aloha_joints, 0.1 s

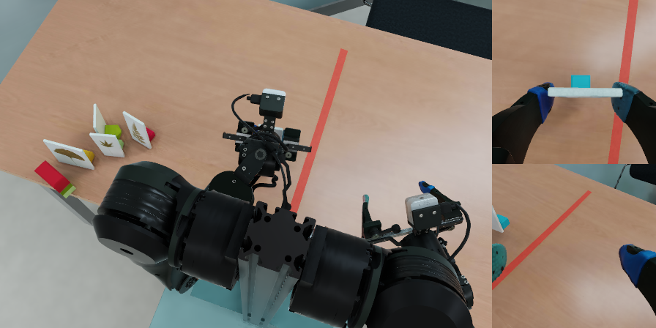R joints -42 30 11 114 17 24 5, 232 -167 227, 83 47 -30, 51 -85 10, 95. L joints 2 2 22 107 11 29 66, 306 86 167, 64 9 -76, 15 -99 1, 48. Camera -108 -5 970, 38 13 -92, 33 -95 0
[0.037, 0.031, 0.388, 1.860, 0.186, 0.508, 1.148, 0.51, -0.732, 0.532, 0.196, 1.995, 0.295, 0.423, 0.091, 1.00]

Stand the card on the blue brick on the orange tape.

[-0.068, 0.051, 0.473, 1.740, 0.180, 0.556, 1.146, 0.05, -0.732, 0.532, 0.196, 1.995, 0.295, 0.423, 0.091, 1.00]
